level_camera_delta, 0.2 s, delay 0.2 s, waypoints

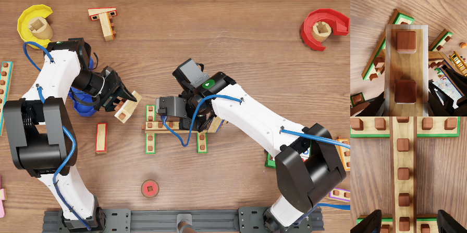R 38 812 255, -25 97 2, -1 -2 100, 51. L -117 790 295, 69 70 -16, 65 -52 55, 31. Camera 910, 2 95 31, 100 -2 0

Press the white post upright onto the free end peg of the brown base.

R496508494497499499499 L486480483477467492469
